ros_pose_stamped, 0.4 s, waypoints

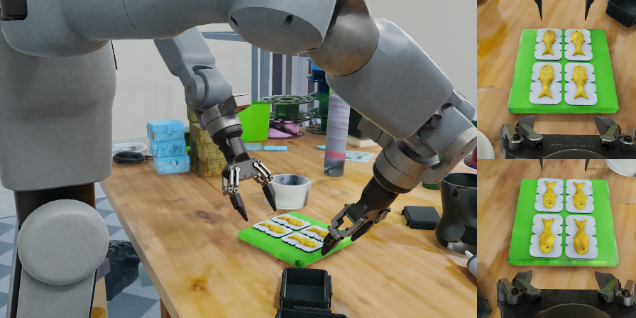R 447 -256 27, -16 51 -85, 96 30 0, 83. L 389 -61 27, 17 -55 -82, -96 -29 0, 80. Camera -40 -910 413, 39 88 -27, 91 -41 -1
right_pose: {position: {x: 0.4469, y: -0.2562, z: 0.0272}, orientation: {x: -0.570, y: -0.774, z: -0.163, w: 0.222}}
right_gripper: {position: 0.0831}
left_pose: {position: {x: 0.3889, y: -0.0614, z: 0.0272}, orientation: {x: 0.765, y: -0.569, z: 0.241, w: 0.179}}
left_gripper: {position: 0.0801}

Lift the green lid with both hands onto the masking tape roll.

right_pose: {position: {x: 0.4458, y: -0.2536, z: 0.0205}, orientation: {x: -0.573, y: -0.772, z: -0.164, w: 0.221}}
right_gripper: {position: 0.0830}
left_pose: {position: {x: 0.3904, y: -0.0639, z: 0.0203}, orientation: {x: 0.766, y: -0.569, z: 0.242, w: 0.179}}
left_gripper: {position: 0.0798}
